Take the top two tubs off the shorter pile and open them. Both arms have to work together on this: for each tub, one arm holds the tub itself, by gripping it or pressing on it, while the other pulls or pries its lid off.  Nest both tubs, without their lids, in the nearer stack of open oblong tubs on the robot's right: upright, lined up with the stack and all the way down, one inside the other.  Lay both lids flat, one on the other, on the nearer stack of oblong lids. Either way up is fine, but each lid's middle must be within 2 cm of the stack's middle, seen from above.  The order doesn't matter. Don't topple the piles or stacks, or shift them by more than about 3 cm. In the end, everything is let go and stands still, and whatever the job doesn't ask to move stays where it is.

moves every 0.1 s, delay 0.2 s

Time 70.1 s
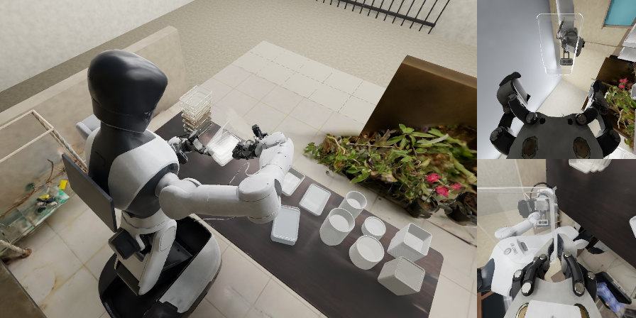C553 R496721426427556539549583474006e517656334 L466728445572444458548583472120e346752444

R505497498 L496503502
R505497499 L496503502
R504498499 L498502501
R502499500
hold
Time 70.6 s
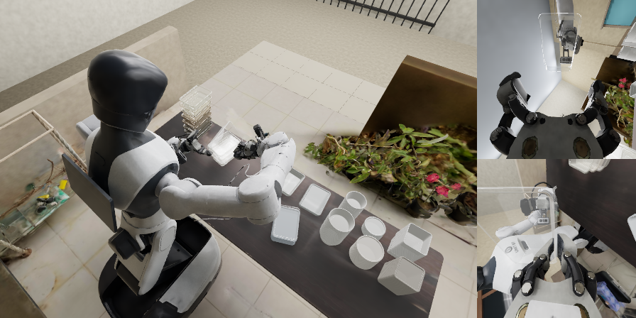C553 R498720426427556539549583474006e517656333 L464729446572444458548583472120e345751444

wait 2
R502504502498502500496e500499502
R504514506494507500496e500497506
R508529510489513498496e500495511
R512545508484518496496e500493516
R517559502480521493496e500491520
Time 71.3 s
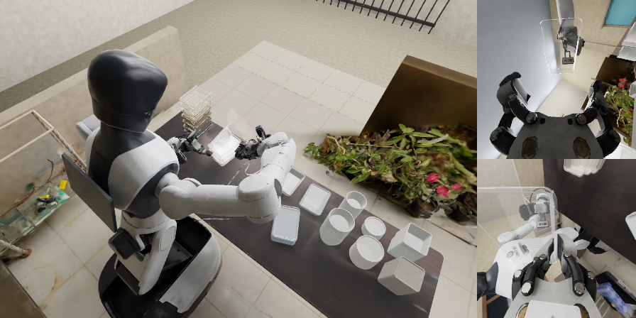C553 R500726429432560542547580462006e517655336 L464729446572444458549583472120e345751444

R524570491476523489496e499491523
R530574477474522485496e499492525
R533572462473519482496e499493526
R535564451473516480496e498494526
R534551446475512480496e498496524
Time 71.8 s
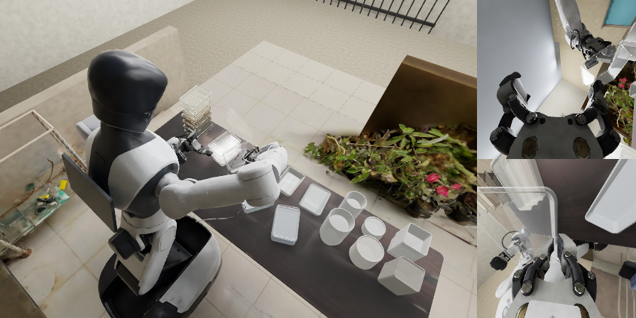C553 R516760422467589533535543417006e516652346 L464729446572444458549583472120e345751444

R530536448478507482496e498497521
R523523458483504486496e498498516
R513513474490502492496e499499510
R504505489496500497496e500500504
R500501497
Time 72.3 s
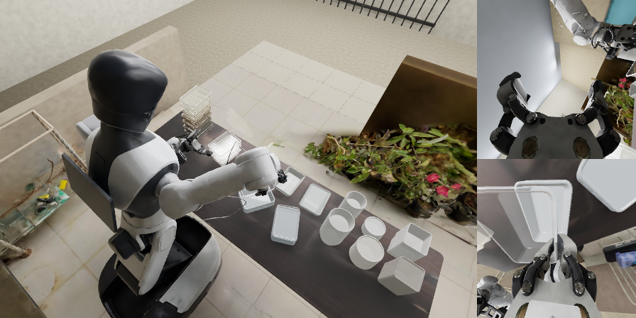C553 R530777400497600502529503404005e516650355 L464729446572444458549583472120e345751444

hold
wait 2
R500505496
R501510492
R501517489
R501521490500499501496
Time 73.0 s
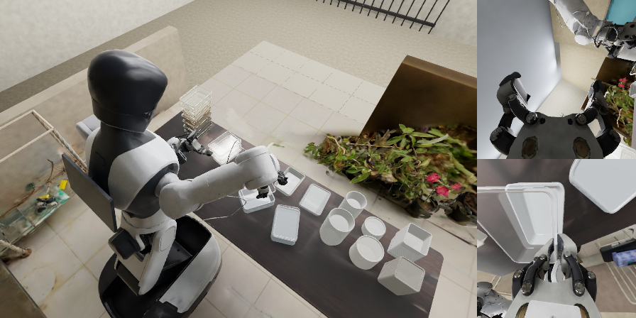C553 R530778398499600502530502405005e516651356 L464729446572444458549583472120e345751444

R501515493
R501513496
R501513500
R500513500
R500511501
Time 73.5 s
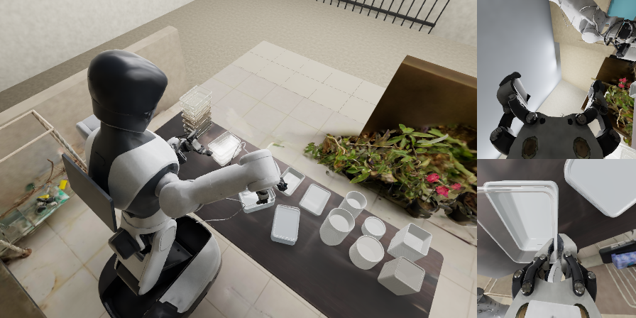C553 R531787395498600501531502405005e519656357 L464729446572444458549583472120e345751444

R500509501
R500505501
R500505501
R501506501
R500507501
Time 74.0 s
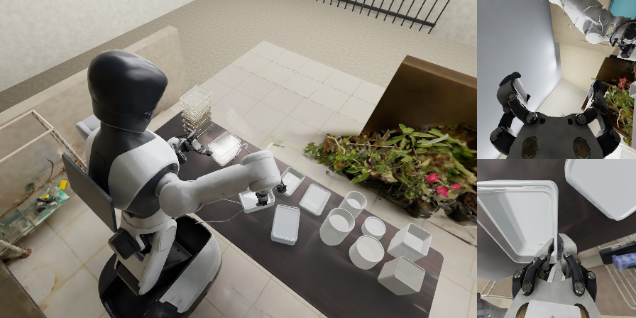C553 R531790395498600501531502405005e520658358 L464729446572444458549583472120e345751444

R500507501
R500505501
R500502500
hold
hold
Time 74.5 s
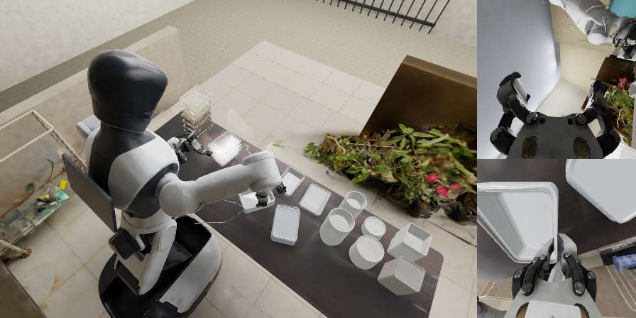C553 R531792395498600501531502405005e520660359 L464729446572444458549583472120e345751444

hold
R500500501500500500514
R500500501500500500508
R500494500500500500505
R500488500
R498470499503497493540
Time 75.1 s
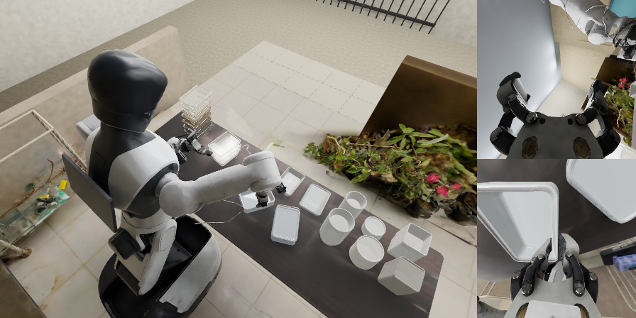C553 R531792395498600502531502405013e519658357 L464729446572444458549583472120e345751444

R496454498505494486540
R493447499507493485540
R494446500507493484540
R494446499507493484540
R494446499507492484540
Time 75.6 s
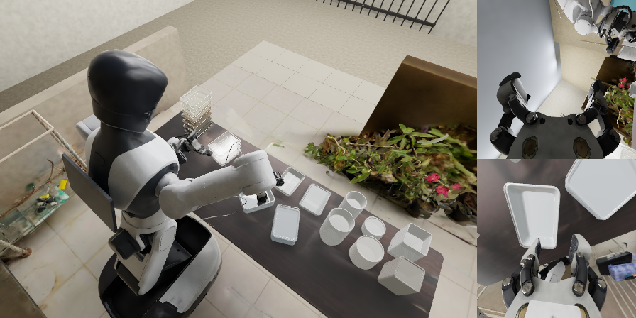C553 R529771395519598511539502408072e511645347 L464729446572444458549583472120e345751444

R497468498504496490533
R499489499501499497519
R500499499499500500507
hold
hold
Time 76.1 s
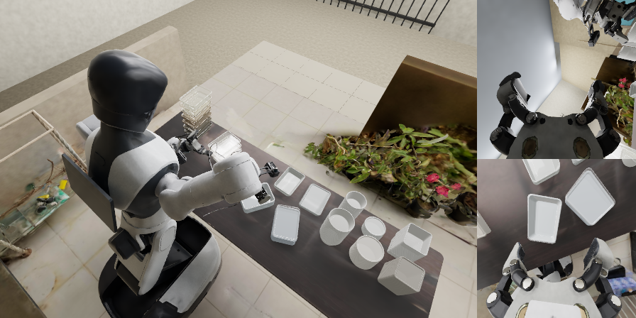C553 R528758395531593518546502411120e501635338 L464729446572444458549583472120e345751444

hold
hold
hold
hold
hold
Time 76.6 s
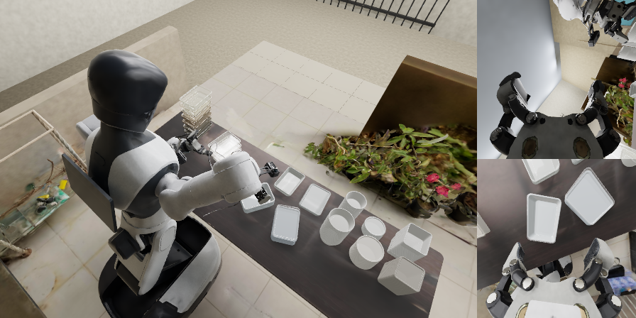C553 R528758395531593518546501411120e501635338 L464729446572444458549583472120e345751444

hold
hold
hold
hold
hold
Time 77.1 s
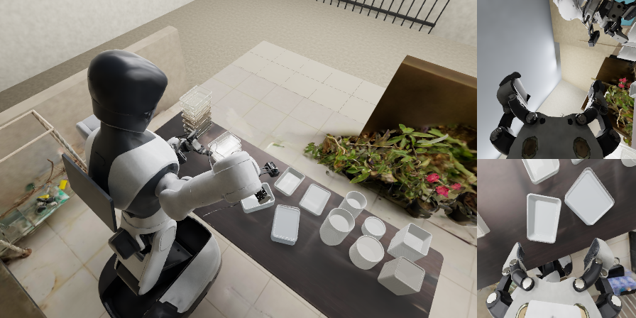C553 R528758395531593518546501411120e501635338 L464729446572444458549583472120e345751444

hold
hold
hold
hold
hold
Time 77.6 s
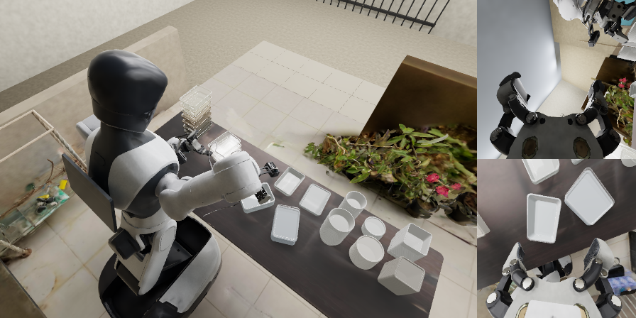C553 R528758395531593518546501411120e501635338 L464729446572444458549583472120e345751444

done
